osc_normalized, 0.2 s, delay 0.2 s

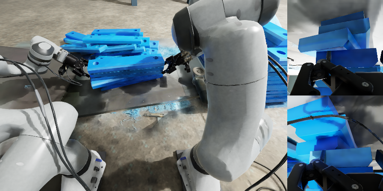R 587 -154 109, 6 77 -64, -100 8 1, 88. L 556 343 110, -6 -76 -64, 100 -8 0, 88. Camera -117 -5 658, 64 -2 -77, -2 -100 1

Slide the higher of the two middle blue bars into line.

[0.028, 0.057, 0.006, -0.002, 0.000, 0.025, -1.00, -0.034, 0.008, 0.001, -0.005, 0.003, 0.028, -1.00]
